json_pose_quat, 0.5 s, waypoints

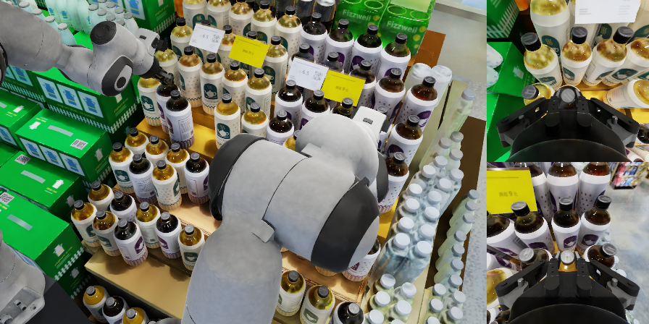R 705 -370 217, 70 -6 -71, -9 -100 0, 29. L 702 285 217, 57 -1 -82, -3 -100 0, 28. Camera -91 -405 996, 58 30 -76, 46 -89 1
{"right": {"position": [0.705, -0.370, 0.217], "rotation": [0.017, 0.924, -0.043, 0.381], "gripper": 0.029}, "left": {"position": [0.702, 0.285, 0.217], "rotation": [0.002, 0.953, -0.013, 0.301], "gripper": 0.028}}

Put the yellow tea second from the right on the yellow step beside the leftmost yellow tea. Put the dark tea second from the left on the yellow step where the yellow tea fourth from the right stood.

{"right": {"position": [0.671, -0.363, 0.255], "rotation": [0.015, 0.923, -0.039, 0.383], "gripper": 0.000}, "left": {"position": [0.661, 0.300, 0.250], "rotation": [0.004, 0.953, -0.016, 0.303], "gripper": 0.000}}
